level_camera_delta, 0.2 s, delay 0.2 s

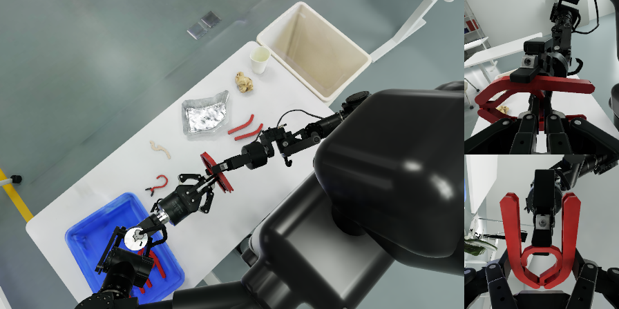R -60 785 166, -89 -24 -39, 30 -95 -12, 73. L -48 790 150, 74 22 63, 57 29 -77, 8. Camera 1121, 0 96 26, 100 0 0

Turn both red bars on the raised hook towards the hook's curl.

R502500499500499500514 L500500500500500500492
